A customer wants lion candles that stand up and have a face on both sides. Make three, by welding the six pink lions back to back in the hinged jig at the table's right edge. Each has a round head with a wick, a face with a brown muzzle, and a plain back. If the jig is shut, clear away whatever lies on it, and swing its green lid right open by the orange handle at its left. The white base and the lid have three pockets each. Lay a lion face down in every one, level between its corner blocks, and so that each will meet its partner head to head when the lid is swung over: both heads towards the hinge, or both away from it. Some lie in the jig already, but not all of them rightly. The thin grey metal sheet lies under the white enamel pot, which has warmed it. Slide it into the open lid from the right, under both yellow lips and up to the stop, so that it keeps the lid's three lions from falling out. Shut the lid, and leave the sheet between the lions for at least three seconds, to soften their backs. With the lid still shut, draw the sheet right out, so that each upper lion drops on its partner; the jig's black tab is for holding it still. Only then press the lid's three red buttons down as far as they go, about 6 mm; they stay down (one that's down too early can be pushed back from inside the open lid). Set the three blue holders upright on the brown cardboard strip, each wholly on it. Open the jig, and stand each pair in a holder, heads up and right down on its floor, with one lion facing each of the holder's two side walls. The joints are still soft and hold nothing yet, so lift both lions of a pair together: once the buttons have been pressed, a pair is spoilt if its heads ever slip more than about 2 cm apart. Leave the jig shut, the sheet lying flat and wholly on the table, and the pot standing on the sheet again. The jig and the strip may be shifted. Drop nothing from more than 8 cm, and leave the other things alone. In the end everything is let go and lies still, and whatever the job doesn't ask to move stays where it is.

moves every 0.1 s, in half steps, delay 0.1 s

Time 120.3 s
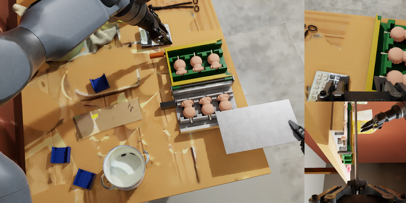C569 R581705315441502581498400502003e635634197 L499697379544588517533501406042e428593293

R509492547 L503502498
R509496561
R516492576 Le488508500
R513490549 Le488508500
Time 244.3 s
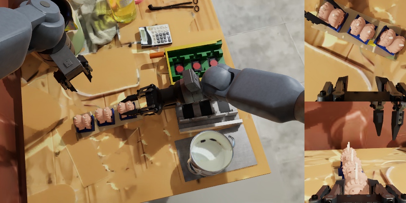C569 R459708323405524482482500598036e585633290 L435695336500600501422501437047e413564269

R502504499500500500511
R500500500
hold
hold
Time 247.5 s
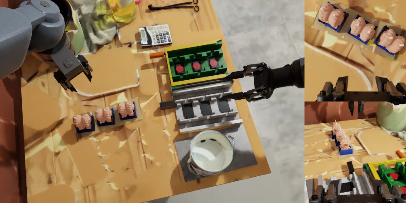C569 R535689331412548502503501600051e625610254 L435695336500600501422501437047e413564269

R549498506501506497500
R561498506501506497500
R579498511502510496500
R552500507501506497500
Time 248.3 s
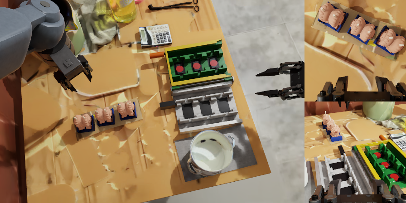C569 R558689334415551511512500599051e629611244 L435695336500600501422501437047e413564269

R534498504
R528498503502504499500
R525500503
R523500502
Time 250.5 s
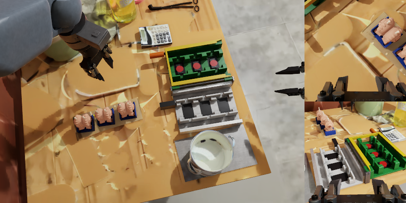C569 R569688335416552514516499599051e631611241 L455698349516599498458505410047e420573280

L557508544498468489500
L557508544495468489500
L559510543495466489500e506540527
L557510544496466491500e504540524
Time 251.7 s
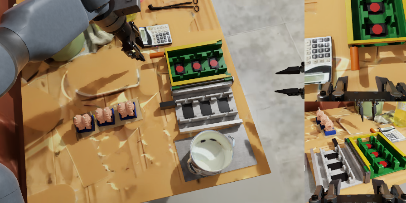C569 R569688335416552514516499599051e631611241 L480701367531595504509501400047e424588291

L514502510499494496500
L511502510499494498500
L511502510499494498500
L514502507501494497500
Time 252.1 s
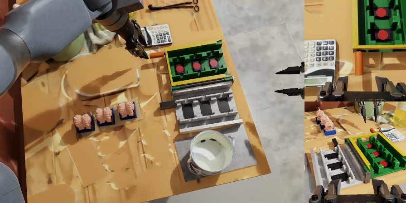C569 R569688335416552514516499599051e631611241 L482702369533594505514501401047e423591292

L512502507501494497500
L508502502e492512503
L503502501e492510503
hold
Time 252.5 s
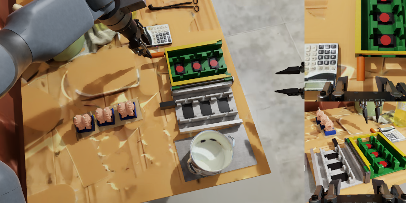C569 R569688335416552514516499599051e631611241 L484702370534594506517501401047e423592292

hold
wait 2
L504514499
L510528501
L516540502
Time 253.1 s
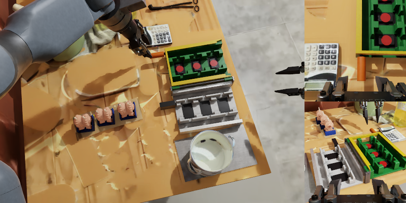C569 R569688335416552514516499599051e631611241 L484705370534594506517501401047e423594293

L518542502
L518536502
L516530502
L511514502
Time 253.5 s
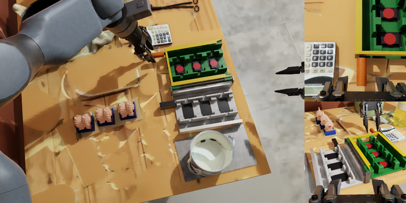C569 R569688335416552514516499599051e631611241 L486711371534594506517500401047e425598295

L506504501
L504498502500500500460e496508501
L504498502500500500460
L500500500500500500464
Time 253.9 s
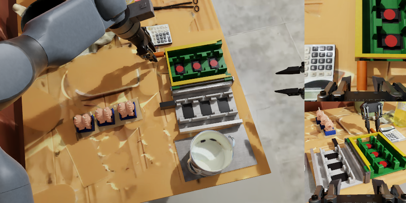C569 R569688335416552514516499599051e631611241 L488712371534594506516501401017e425599295

L496502501500500500483
L497502499500500500483
L497502499500500500483
L497502499
L497502499
L497502499
hold
L497492499
L497484502
L498468501
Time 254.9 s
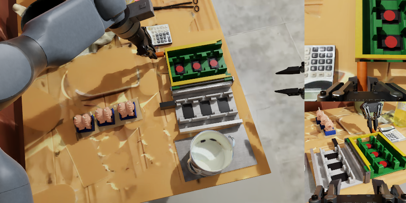C569 R569688335416552514516499599051e631611241 L488712371534594506516500401017e425599295

L499454498
L501442494
L501436490
L504430481
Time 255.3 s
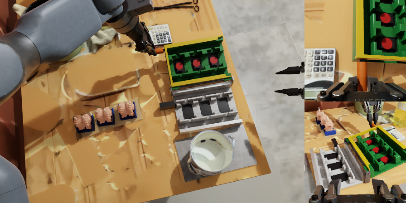C569 R569688335416552514516499599051e631611241 L488702369534594506516500401017e423593292

L504428473
L507430462
L509432456
L513438444
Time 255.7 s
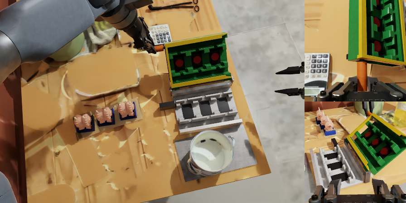C569 R569688335416552514516499599051e631611241 L489690362534594506517500401017e420583286

L515442435e489434454
L515454431e498434453
L515464431
L512476449
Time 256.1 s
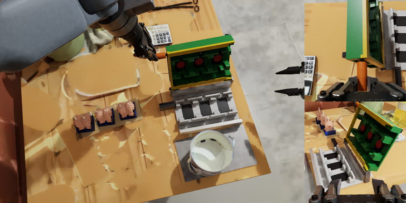C569 R569688335416552514516499599051e631611241 L491681350534594507517501401017e417572279

L513484444
L514488434e508452461
L512490442e520452465
L512500442
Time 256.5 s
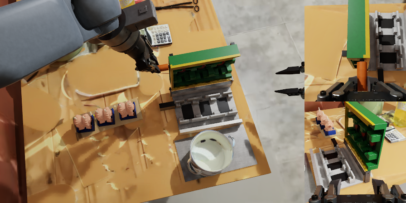C569 R569688335416552514516499599051e631611241 L492679339534594506517500401017e416566272

L514506434
L513508439
L513518439e519474481
L514526436e525472479
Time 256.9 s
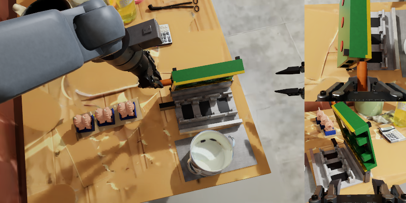C569 R569688335416552514516499599051e631611241 L494681329534594507518501402017e416562268

L510524446
L511534447
L510542446
L507532460
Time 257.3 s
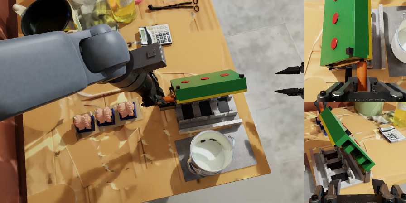C569 R569688335416552514516499599051e631611241 L496687318534594507517501401017e418559266

L505536468e513502508
L506546465e514506515
L506554465
L504550473
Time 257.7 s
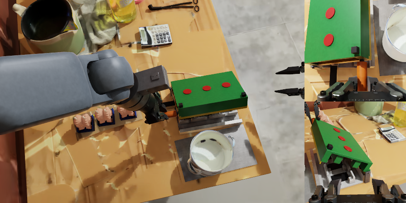C569 R569688335416552514516499599051e631611241 L497696311534594506517500401017e419561268

L503530486
L502526492
L502530492
L502526492e490522518
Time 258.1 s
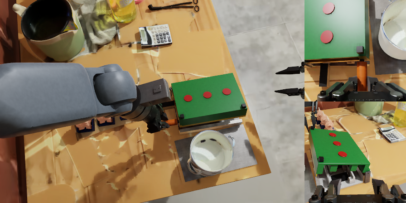C569 R569688335416552514516499599051e631611241 L498702309534594506516500401017e420564272

L501520494e486522516
L501518497
L501516497
L500512500
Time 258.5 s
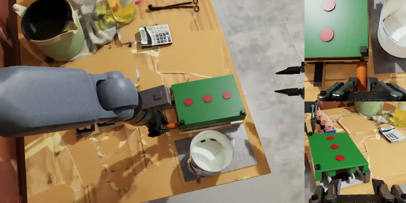C569 R569688335416552514516499599051e631611241 L498706308534594506517500401017e419567275

L500512500
L500510500
L500510500e492514510
L500510500e489516509
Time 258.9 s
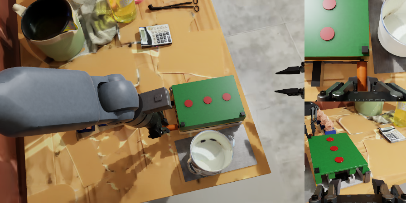C569 R569688335416552514516499599051e631611241 L498708308534594506517500401017e419569276

L500508500
L500506500
hold
hold
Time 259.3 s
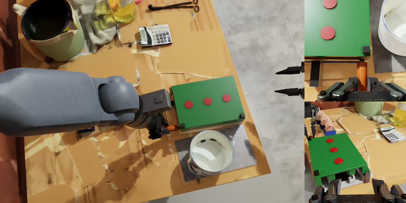C569 R569688335416552514516499599051e631611241 L498710308534594506517500401017e417571277

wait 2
L500500500500500500530
L500498500500500500530
L500498500500500500525
L500500500500500500508
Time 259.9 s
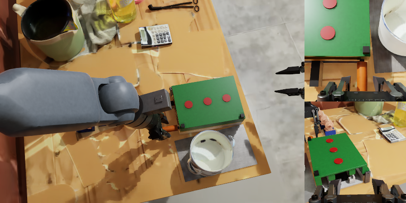C569 R569688335416552514516499599051e631611241 L498710308534594506517500401044e417571277

hold
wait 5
L491474501
L484450501
L480426527499500513500
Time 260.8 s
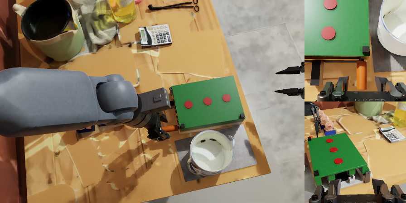C569 R569688335416552514516499599051e631611241 L497707308534594506517500401045e418568276

L481416548495500525500
L495420565501500523500e579442470
L496436560502500518500e576456477
L495468532500498512500
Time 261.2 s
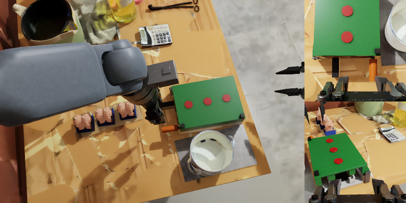C569 R569688335416552514516499599051e631611241 L494691315518598502515499401045e426559269

L498488518
hold
hold
hold
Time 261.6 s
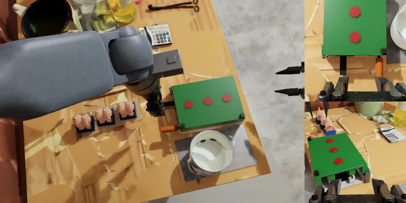C569 R569688335416552514516499599051e631611241 L493689318517599503516500401045e430557268

hold
hold
hold
hold
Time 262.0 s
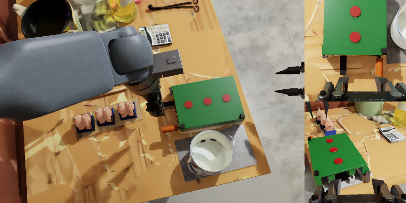C569 R569688335416552514516499599051e631611241 L493690318517599503517500401045e430557268

hold
hold
hold
hold
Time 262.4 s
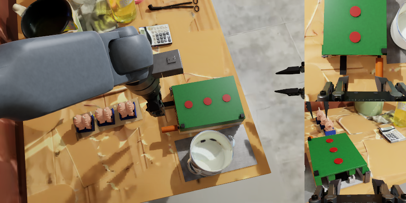C569 R569688335416552514516499599051e631611241 L493690318517599503517500401045e430557268

hold
hold
hold
hold
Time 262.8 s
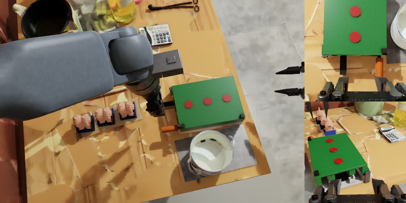C569 R569688335416552514516499599051e631611241 L493690318517599503517500401045e430557268

done
